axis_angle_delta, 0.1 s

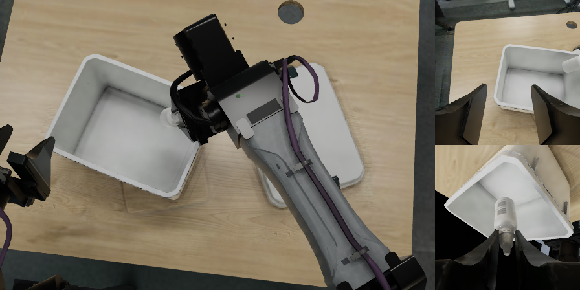R 314 64 194, 23 25 -94, -81 -49 -33, 20. L 236 258 274, 96 -14 -24, -14 -99 2, 57. Camera 99 -13 949, 23 3 -97, 12 -99 0

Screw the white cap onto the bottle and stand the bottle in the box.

right position: 0.0 1.9 -2.9; rotation: -0.68 -0.29 0.68 10.3; gripper: 0.0
left position: -0.1 -0.2 2.3; rotation: 0.67 -0.71 -0.22 6.4
